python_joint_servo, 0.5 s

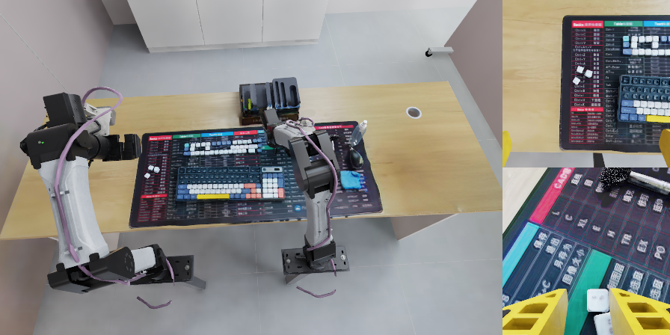R joints 14 120 76 -33 43 74, 432 -256 35, 33 -62 -71, -90 -43 -5, 28. L joints 13 76 99 -83 5 11, 272 298 321, 49 3 -87, 2 -100 -2, 94. Camera -123 -48 936, 45 -1 -89, -6 -100 -1
right.servo_j([0.248, 2.099, 1.333, -0.568, 0.750, 1.298])
right.gripper.move(0.028)
left.servo_j([0.235, 1.328, 1.721, -1.454, 0.089, 0.198])
left.gripper.move(0.094)

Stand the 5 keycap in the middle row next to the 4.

right.servo_j([0.245, 2.138, 1.332, -0.568, 0.757, 1.297])
